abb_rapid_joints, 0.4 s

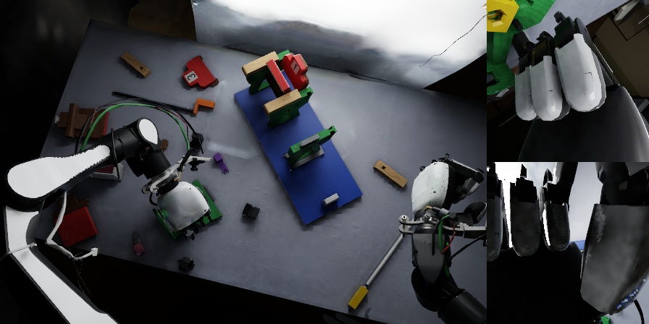R joints -30 -31 28 78 45 155, 404 -340 233, 20 -63 -75, -91 -40 9, 24, tips 44 99 70, 47 48 76, 26 78 11, 41 75 -2, 54 74 -18. L joints 48 -65 83 105 -87 32, 254 216 16, -40 32 -86, -63 -77 1, 63, tips 37 -114 78, 38 -25 82, 23 -72 15, 36 -75 1, 52 -72 -12. Camera 174 47 985, 24 6 -97, 25 -97 0
T_ROB_R: MoveAbsJ [-29.6,-31.0,28.2,78.1,44.6,155.0], vmax, fine, tool0;
T_ROB_R: g_MoveTo 24.1;
T_ROB_R: Set_thumb [43.9,99.0,70.5];
T_ROB_R: Set_index [47.2,48.3,75.6];
T_ROB_R: Set_middle [25.6,77.5,10.5];
T_ROB_R: Set_ring [41.0,74.8,-2.4];
T_ROB_R: Set_little [54.0,73.6,-18.2];
T_ROB_L: MoveAbsJ [48.3,-64.6,82.5,104.6,-87.1,31.9], vmax, fine, tool0;
T_ROB_L: g_MoveTo 62.8;
T_ROB_L: Set_thumb [36.8,-113.8,78.1];
T_ROB_L: Set_index [38.4,-25.4,81.7];
T_ROB_L: Set_middle [23.4,-72.4,14.5];
T_ROB_L: Set_ring [36.4,-74.7,0.7];
T_ROB_L: Set_little [52.5,-72.3,-11.8];

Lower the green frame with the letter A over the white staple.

T_ROB_R: g_MoveTo 29.8;
T_ROB_R: Set_thumb [43.9,98.8,70.4];
T_ROB_R: Set_index [47.2,48.6,75.5];
T_ROB_L: MoveAbsJ [44.4,-60.6,78.6,105.9,-87.6,28.4], vmax, fine, tool0;
T_ROB_L: g_MoveTo 19.9;
